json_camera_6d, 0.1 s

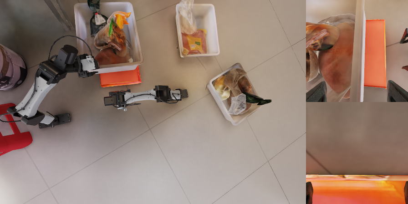R -238 -64 1137, -22 -30 93, -97 14 -19, 98. L -319 -196 854, 49 -22 84, 19 97 14, 65. Camera 1220, 19 -5 -98
{"right": {"position": [-0.238, -0.064, 1.137], "rotation": [0.077, 0.943, 0.323, -0.972, 0.143, -0.187], "gripper": 0.098}, "left": {"position": [-0.319, -0.196, 0.854], "rotation": [0.850, -0.096, -0.517, 0.193, 0.972, 0.136], "gripper": 0.065}}

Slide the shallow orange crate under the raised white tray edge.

{"right": {"position": [-0.238, -0.064, 1.137], "rotation": [0.077, 0.943, 0.323, -0.972, 0.143, -0.187], "gripper": 0.098}, "left": {"position": [-0.322, -0.195, 0.876], "rotation": [0.875, -0.080, -0.478, 0.142, 0.985, 0.095], "gripper": 0.065}}
